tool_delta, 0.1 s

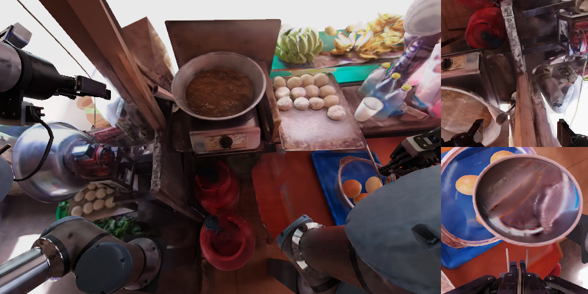R 476 574 204, -35 93 -14, -34 -26 -90, 5. L -332 332 328, 8 87 49, -99 3 12, 88. Camera 759, -5 88 47, 100 5 0

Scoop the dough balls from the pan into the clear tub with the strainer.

R444493568490522514495
